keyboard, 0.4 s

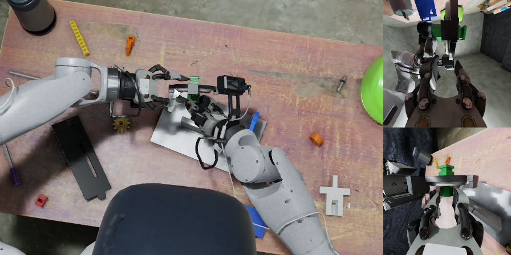R 5 1118 234, -56 52 65, 73 68 7, 30. L -16 1051 253, 97 24 -1, 5 -17 98, 35. Camera 1303, 0 99 15, 100 0 0

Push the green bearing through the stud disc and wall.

R> x30 L> a14 r3 s1 x1
